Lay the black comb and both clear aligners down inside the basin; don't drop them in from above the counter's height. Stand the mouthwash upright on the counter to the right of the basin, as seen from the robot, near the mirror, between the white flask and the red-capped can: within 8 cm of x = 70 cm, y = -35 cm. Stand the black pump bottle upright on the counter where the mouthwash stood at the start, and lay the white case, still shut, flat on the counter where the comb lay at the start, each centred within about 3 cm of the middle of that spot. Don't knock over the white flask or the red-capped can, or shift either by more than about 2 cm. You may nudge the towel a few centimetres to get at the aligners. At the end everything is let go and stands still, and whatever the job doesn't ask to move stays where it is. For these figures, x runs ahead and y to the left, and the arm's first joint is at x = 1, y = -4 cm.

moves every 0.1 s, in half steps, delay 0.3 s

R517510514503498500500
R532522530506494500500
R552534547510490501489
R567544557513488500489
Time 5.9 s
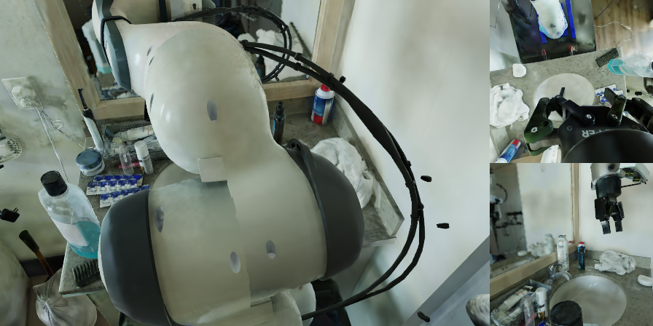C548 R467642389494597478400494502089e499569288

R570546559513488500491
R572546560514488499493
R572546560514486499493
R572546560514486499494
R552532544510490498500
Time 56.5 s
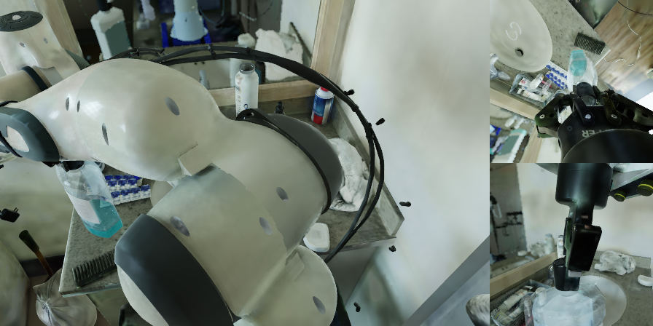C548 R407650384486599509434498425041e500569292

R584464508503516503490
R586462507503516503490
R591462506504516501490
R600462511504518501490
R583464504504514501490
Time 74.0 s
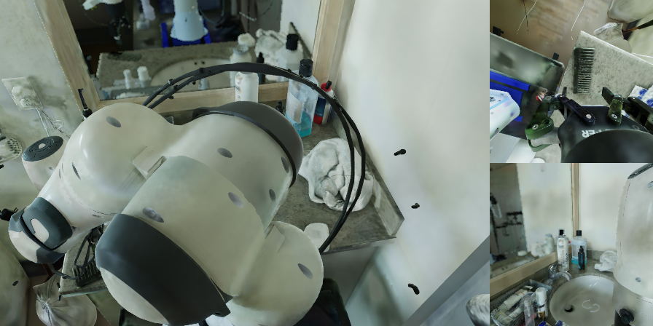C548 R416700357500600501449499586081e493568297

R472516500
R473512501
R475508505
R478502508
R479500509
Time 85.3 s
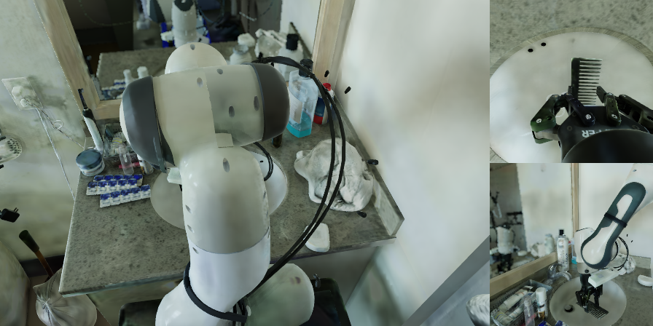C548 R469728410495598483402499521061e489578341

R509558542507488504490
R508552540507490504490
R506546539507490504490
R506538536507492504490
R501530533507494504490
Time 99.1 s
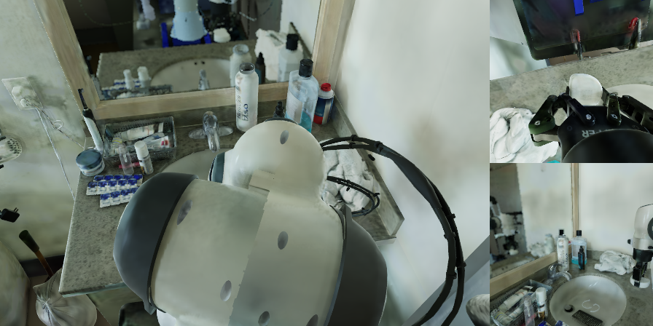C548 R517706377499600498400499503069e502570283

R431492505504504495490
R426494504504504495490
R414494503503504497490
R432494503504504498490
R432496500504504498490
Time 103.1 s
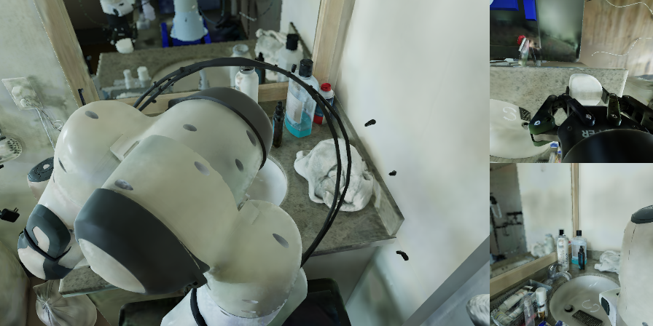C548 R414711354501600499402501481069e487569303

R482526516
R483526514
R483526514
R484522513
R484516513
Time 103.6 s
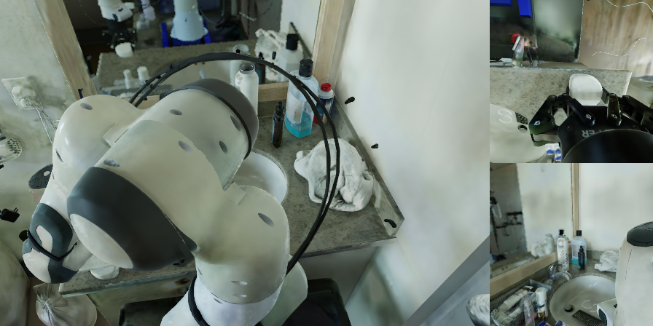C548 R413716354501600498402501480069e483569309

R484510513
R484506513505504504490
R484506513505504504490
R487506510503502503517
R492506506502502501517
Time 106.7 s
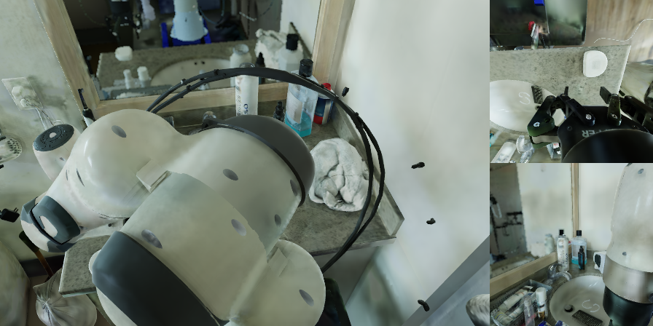C548 R422695368500600509401501488074e495569291

R572476558513504500500
R558480546510502501500
R559478547510502501495
R561478551512502502495
R568476559513504503500
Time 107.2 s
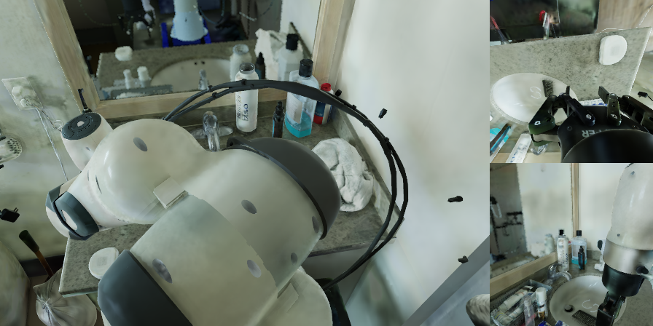C548 R434691377501599515400502493069e498570286

R557480548512502502500
R558480546512502502500
R560480550512502502500
R569476558512502502500
R558482546510500501500
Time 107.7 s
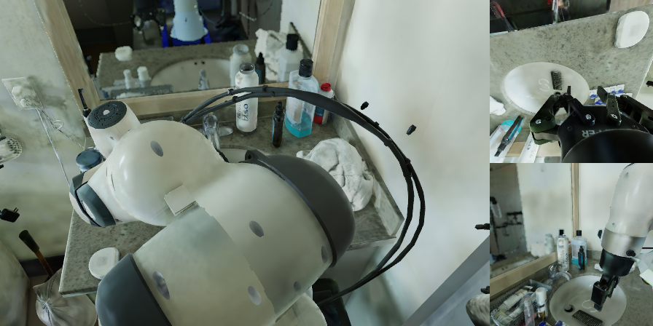C548 R445688387501598521400501498064e499570283

R559482547510502501492
R560482550510502501492
R569478558513502500494
R555482546510500501500
R558482549510502501500
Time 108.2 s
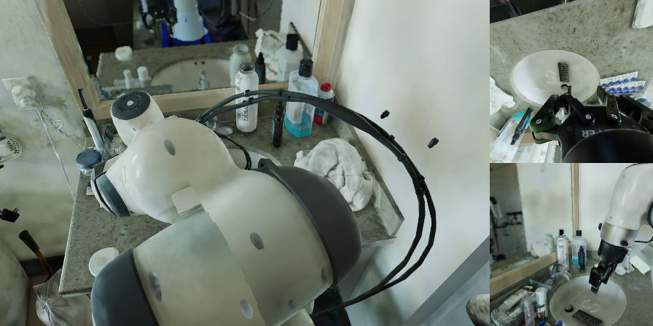C548 R455684396502596527400501502059e499571281

R560482550510502501500
R569480561510502501500
R555484549508500499500
R557484553508500499495
R558484559508502499495
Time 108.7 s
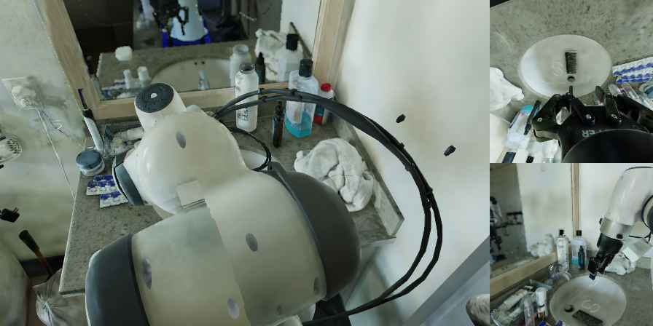C548 R466681405503594534400501506056e498571282

R566482568508502499500
R553488558
R555488562506500500500
R557488566506500500500
R567486572508502499500
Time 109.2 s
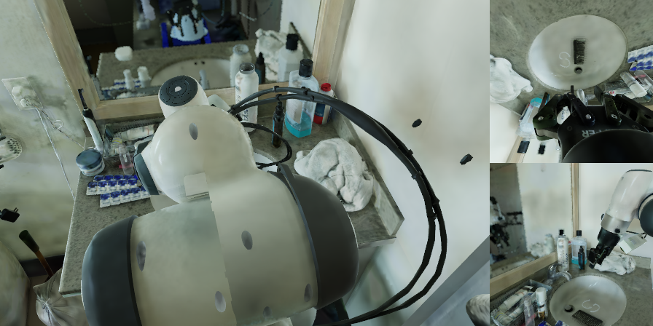C548 R478677413504592540400501510051e497570283

R555492562
R559492563506502500500
R561492567506500500500
R570488575507502498500
R558492562
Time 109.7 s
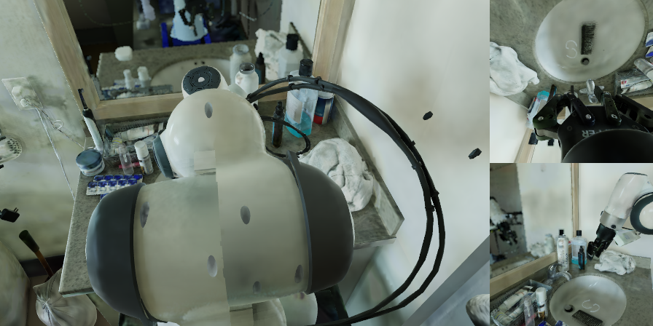C548 R489674422506590544401500513051e497569288

R561492564505500497500
R563490568507500498500
R573488575507502498500
R561492561
R563494566505500497500
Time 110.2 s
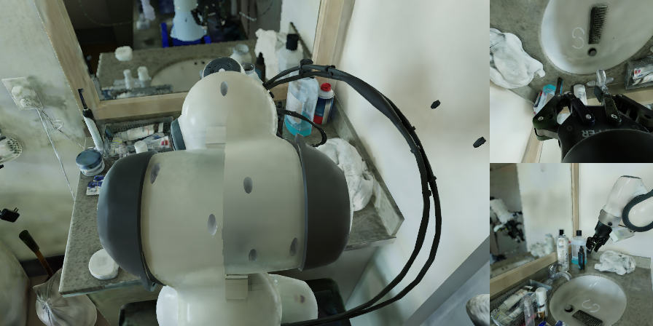C548 R499672431508587548401500516051e497568295

R566492568507500498500
R575490576508502496500
R564494564505502497500
R561498567505502497500
R557500569
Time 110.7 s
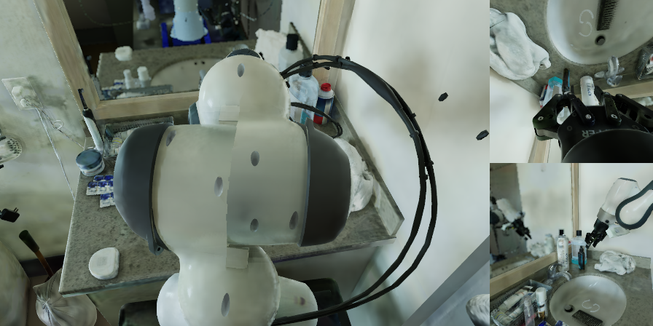C548 R510669440509585552402499519051e499568302

R557502569505500497500
R553504565
R542506556
R531510550
R524510546
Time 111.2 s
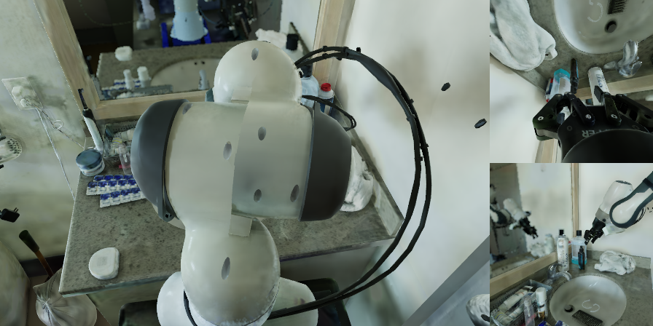C548 R520667449512583555402500521051e501568310

R519512542503498500500
R518512538
R514514536
R516514534
R516512534
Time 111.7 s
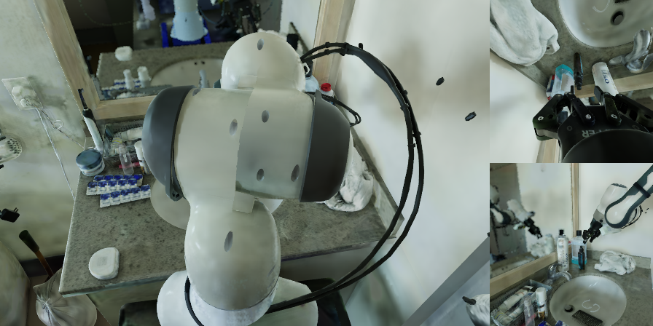C548 R524668455512582555402500522051e502569316

R516510531
R515508526
R512506520
R510504516
R510504516
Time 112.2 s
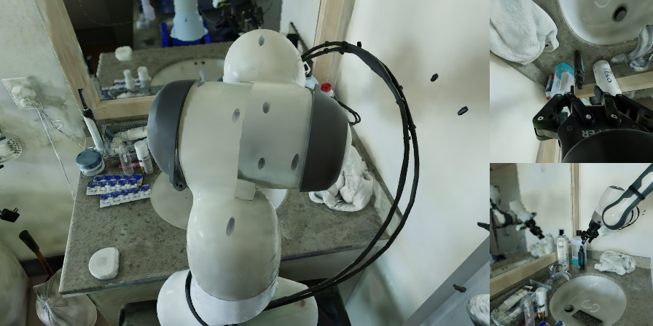C548 R525669458512582556402500522051e502570320

R508504515
R507504514
R505504509
R500502506
hold
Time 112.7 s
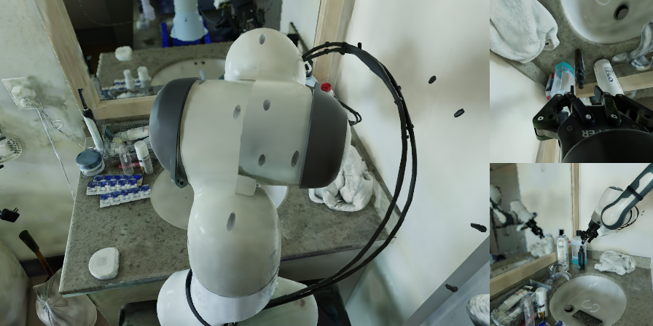C548 R527669460512582556402500521051e502570321

hold
R497498497
hold
hold
hold
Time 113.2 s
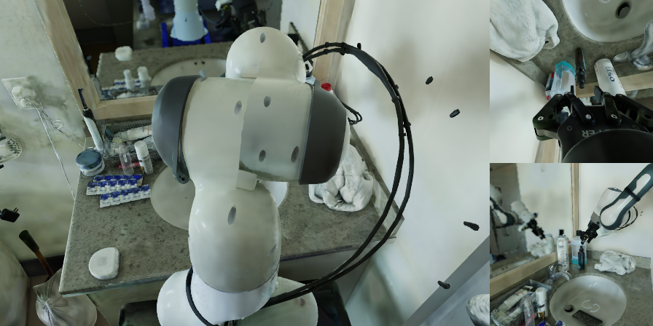C548 R527670461512582556402500521051e502571323

hold
hold
hold
hold
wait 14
R501520514
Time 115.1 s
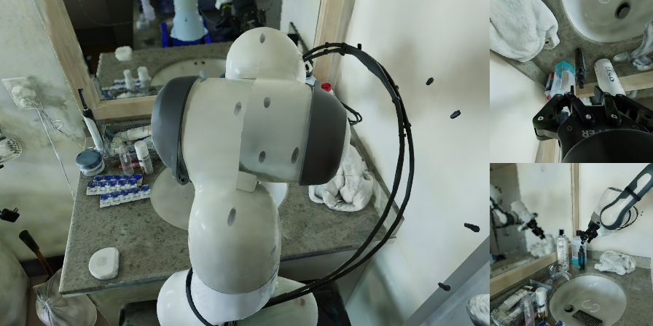C548 R527670461512582556402500521051e502571323

R502540525
R504540527
R506550536
R508550543
R509540542
R510536545
R511532543
R511530543
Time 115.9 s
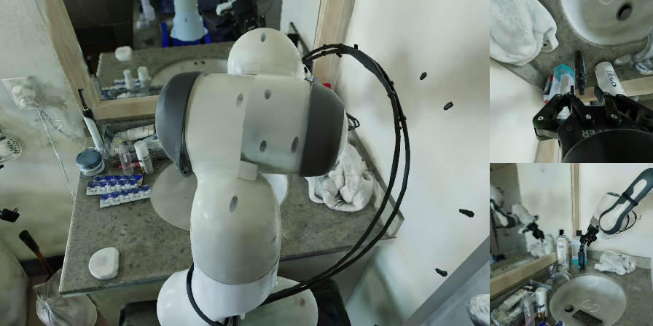C548 R527676462512582555402500521051e503572327

R510524537
R510522535
R510520535
R510522535
R510524535
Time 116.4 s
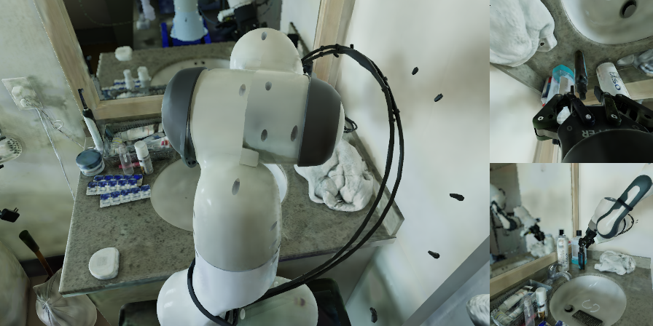C548 R527681465512582555402500521051e503574332

R511522533
R510518529
R509514526
R508510525
R509508523
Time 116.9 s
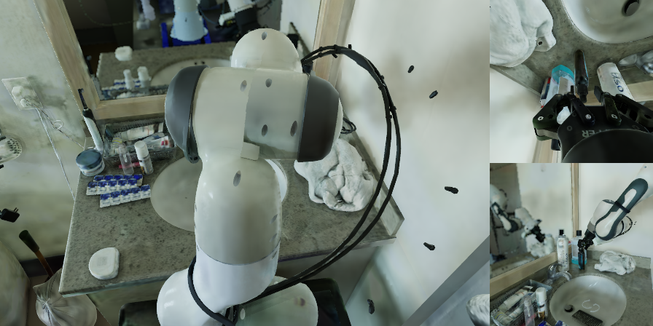C548 R527683467512582555402500521051e504575335

R509508523
R507508519
R506508515
R504504508
hold
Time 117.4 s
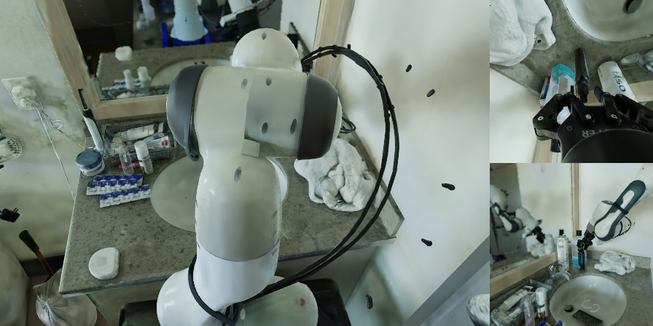C548 R528684469512582556402500521051e504576337

hold
R498496496
R497496495
R497498495
R497498495
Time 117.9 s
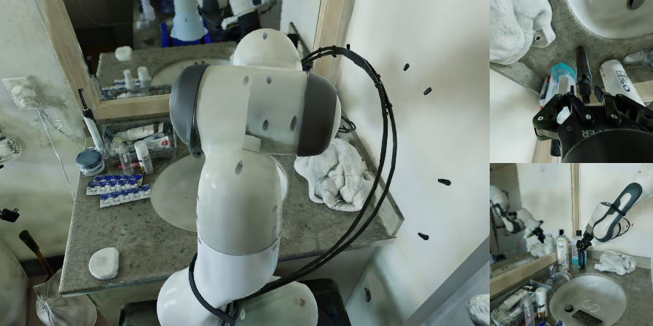C548 R529685471512582556402500521051e504577339

R497498495
R497498495
R498498496
R500498494
R500498494
R500498494
R500498494
R498500496
R498500496
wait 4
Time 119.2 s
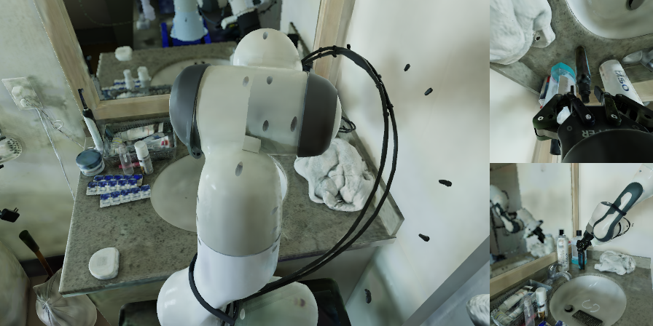C548 R529684470512582556402500521051e504577339

hold
R500500500500502500460
R500500500500502500460
R500500500500500500460
R500500500498500499460
R500500500498500499469
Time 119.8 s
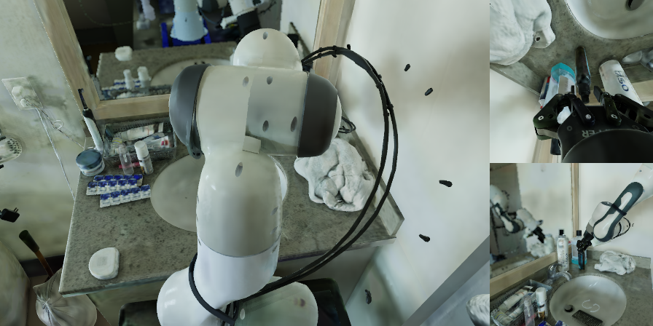C548 R529684470512582556402500521044e504577338

R500500500498500499469
R500500500498500499469
hold
hold
hold
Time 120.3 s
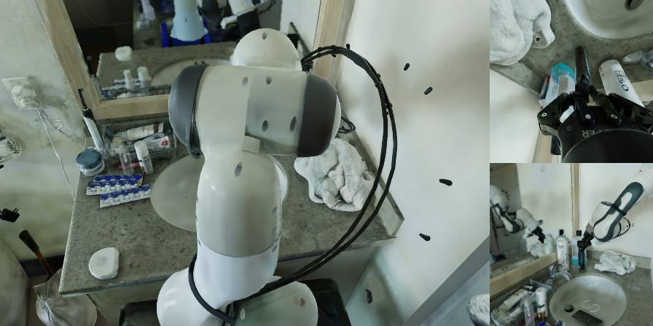C548 R528684470512582556402500522031e504577338

hold
hold
hold
hold
hold
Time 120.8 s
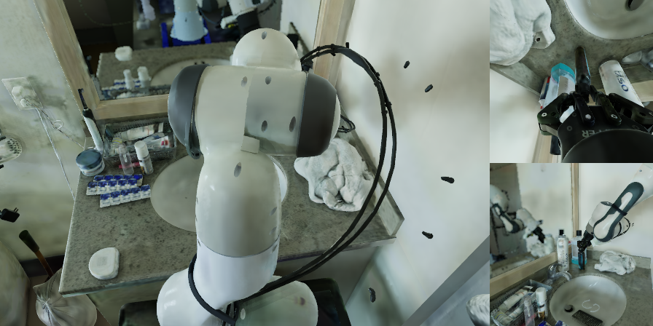C548 R528684470512582556402500522031e504576338

R498478496
R493454489
R470430470502494501490
R449412452503490500490
R429428435503484500490
R417450422503480500490
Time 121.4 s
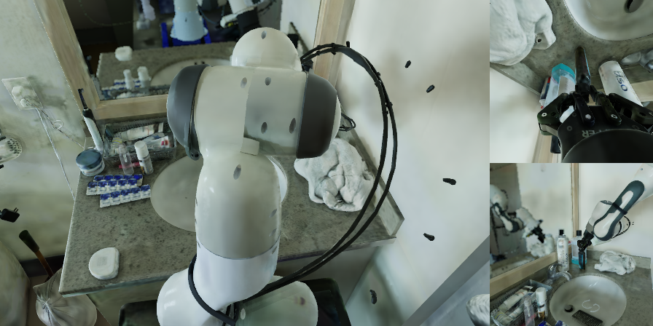C548 R528683469513583555402501522031e503576336

R416472416502476501490
R437486432502482501490
R439490436503482500490
R438488437503480500490
R428484434503478500490
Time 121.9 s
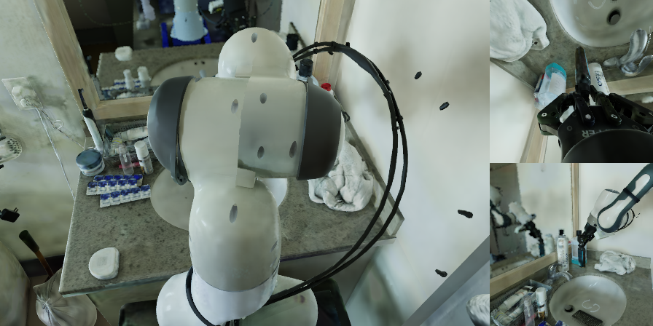C548 R516673460508583556401500513031e501571323

R440482447504482501490
R440480444506482500490
R438482440506480500490
R430482434506478500490
R443482444506482500490
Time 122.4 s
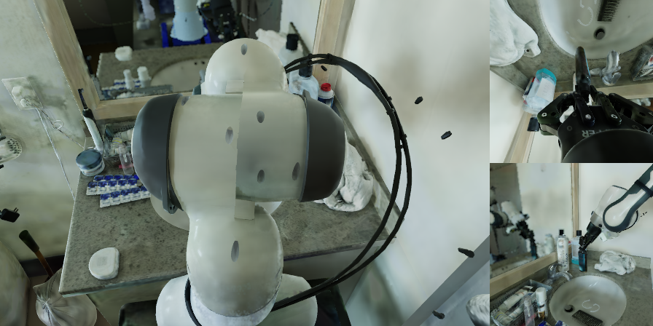C548 R505672450501583555400500503031e500569313

R443480444506482500490
R440480441504482501490
R431482437504480501490
R443482447504482501490
R441482446506482500490
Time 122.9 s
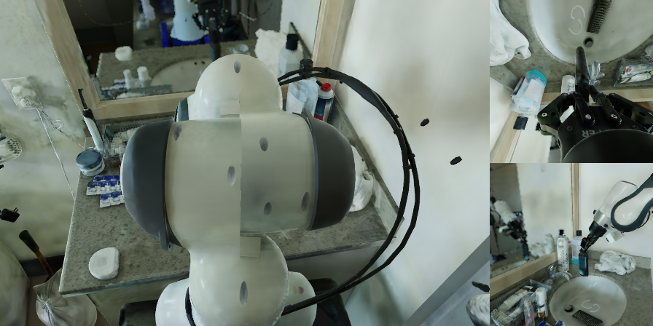C548 R493671440496583555400500492031e500568303

R440484444506482500490
R431484439506480500490
R443484450504482501490
R440484450504482501490
R439484449504482501490
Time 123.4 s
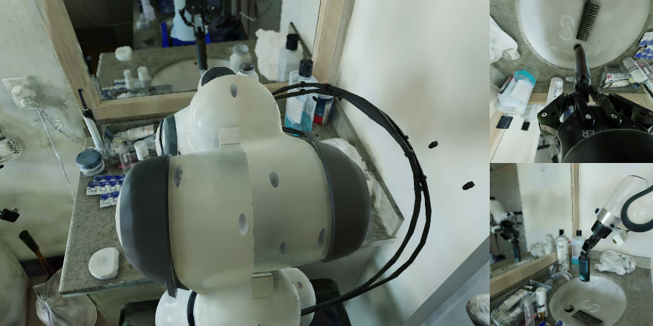C548 R481670431490583555402500482031e502569293

R430484444506480500490
R442486454506484500490
R441486453506484502490
R437486450506484502490
R427486447504480501490
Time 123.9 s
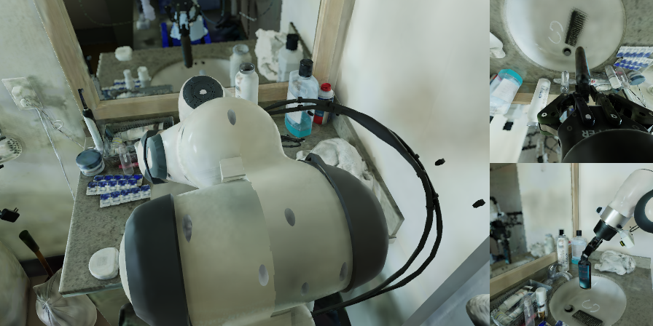C548 R469669421484583553404500472031e504570286

R442486457504484501490
R439486457506484502490
R435488456506484502490
R425490450506484502490
R438490459503486503490
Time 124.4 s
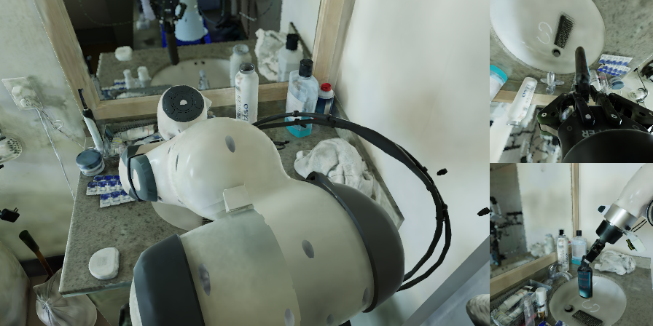C548 R457669412479583551408500462031e507572280

R438490459503488503490
R434490458503486503490
R424490454505484504490
R437490463505488504490
R436492462505488504490
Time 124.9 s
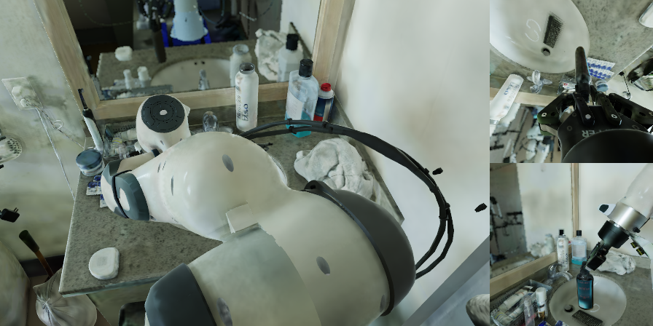C548 R445669404474583549412500452031e509573277

R431492461505488504490
R421492454505486504490
R436492464503488505490
R432492466503488505490
R427494465503488505490
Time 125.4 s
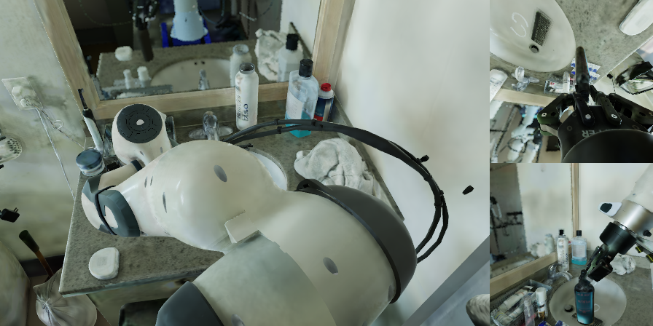C548 R432669395469583546417501444031e511573277

R416494461503486505490
R428494471503488505490
R421494473503488505490
R415494473503486505490
R404494469503484505490
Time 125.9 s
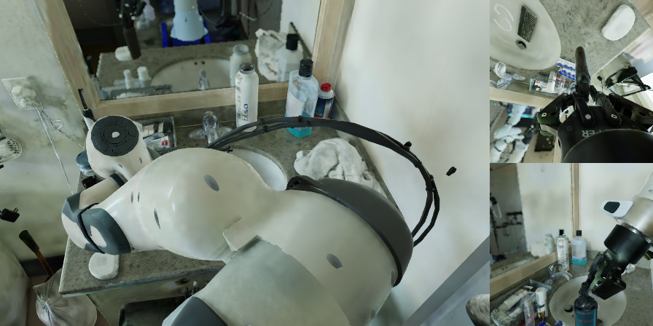C548 R420670386465583543423501436031e511573277

R417494477502488507490
R416506476502488507490
R414518475502488507490
R411526472502488507490
R425522481500490506490
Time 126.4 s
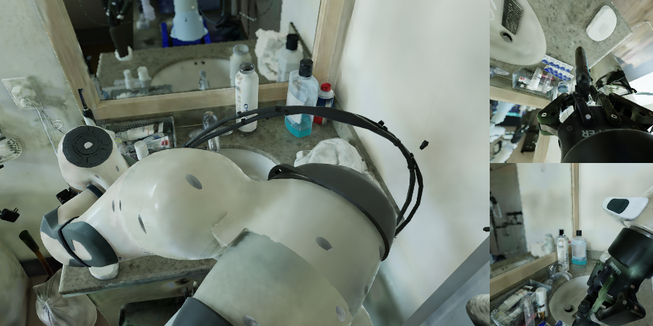C548 R409670378462583540429501429031e510572280

R440530491500494506490
R455532501502498507490
R464536506502500507490
R471534510502500507490
R477530512503500505490
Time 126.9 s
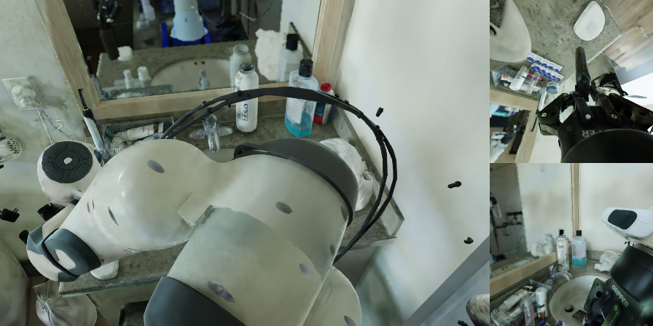C548 R399675372459583537434501425031e504570285

R480524512503500505490
R484514513503502505490
R484510513505502507490
R486508514505500507490
R487512513505500507490
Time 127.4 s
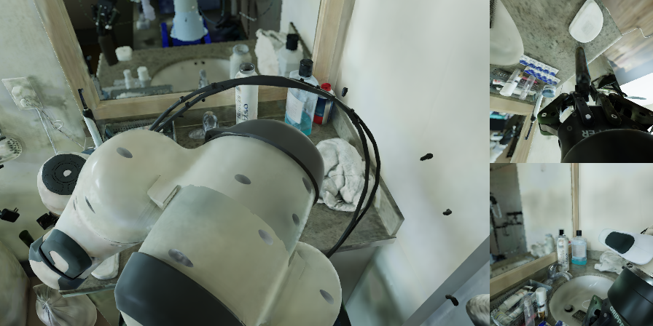C548 R396681371459584536434500425031e498569290

R488514511503500505490
R490512512503500505490
R491506511503500505490
R491502511503500505490
R492502509503500505490
